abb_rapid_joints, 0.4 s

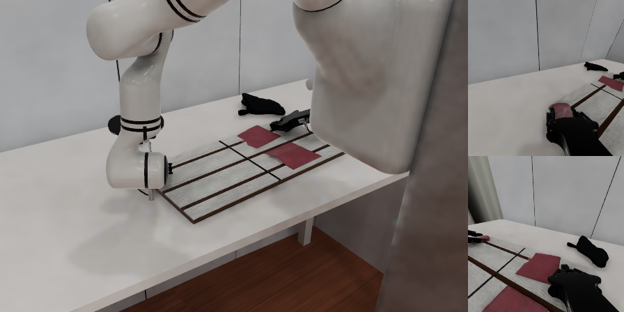R joints 55 110 -58 58 -28 -70 1, 434 -178 25, 81 34 -48, 41 -91 5, 0. L joints -51 -100 50 -58 48 65 -5, 420 201 31, 74 -40 -53, -48 -88 0, 48. Camera -374 581 576, 68 -53 -51, -60 -80 1
T_ROB_R: MoveAbsJ [55.5,110.4,-57.8,57.5,-27.9,-70.0,1.3], vmax, fine, tool0;
T_ROB_R: g_MoveTo 0.0;
T_ROB_L: MoveAbsJ [-51.0,-100.4,50.0,-58.0,48.2,65.4,-5.0], vmax, fine, tool0;
T_ROB_L: g_MoveTo 47.9;

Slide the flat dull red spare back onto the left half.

T_ROB_R: MoveAbsJ [58.0,112.9,-55.4,59.7,-24.8,-69.9,-2.2], vmax, fine, tool0;
T_ROB_L: g_MoveTo 40.1;
